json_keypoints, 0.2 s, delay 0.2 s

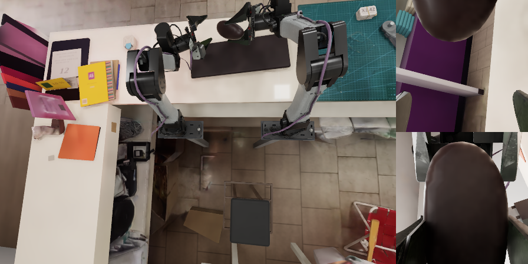R 350 11 165, 5 98 -20, -51 -15 -85, 61. L 395 101 123, 39 -92 -7, -50 -15 -85, 87. Camera -123 5 856, 13 16 -98, 3 -99 -16
{"right": {"points": [344.0, -106.5, 189.1, 370.6, 16.8, 199.6, 329.6, 5.1, 131.2]}, "left": {"points": [348.3, 211.1, 131.2, 368.0, 93.1, 76.9, 421.8, 108.7, 168.1]}}

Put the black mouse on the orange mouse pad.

{"right": {"points": [344.1, -106.7, 189.3, 360.3, 13.6, 182.6, 340.0, 7.9, 148.7]}, "left": {"points": [325.5, 174.7, 158.0, 350.1, 59.1, 100.6, 403.7, 74.7, 191.9]}}
